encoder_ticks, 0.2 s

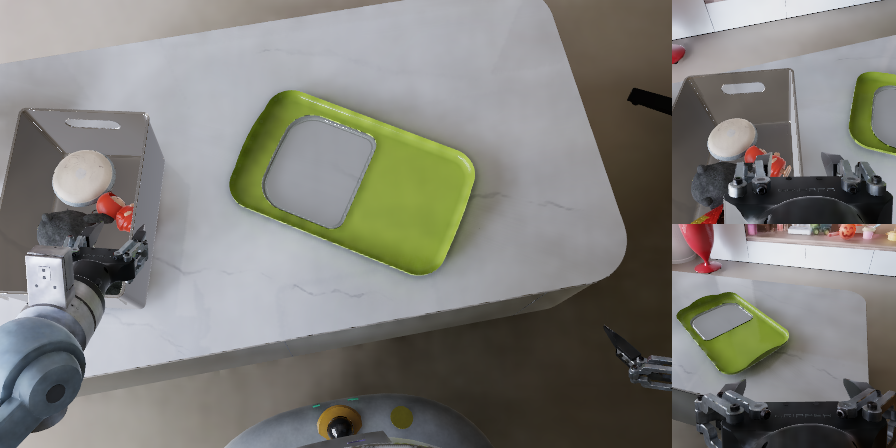R joints -145 74 87 133 42 -7 -38, 195 -385 242, 78 23 -59, 27 -96 -1, 104. L joints 59 -19 -1 -130 -79 29 -40, 438 238 175, 69 -14 -71, -25 -97 -6, 55. Camera 117 2 1016, 31 -6 -95, -19 -98 0
401,2885,3034,3557,2529,1969,1620,104,2723,1831,2033,570,1152,2375,1598,55

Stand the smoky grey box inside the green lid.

401,2885,3034,3557,2529,1969,1620,104,2668,1744,2074,639,1205,2416,1611,56
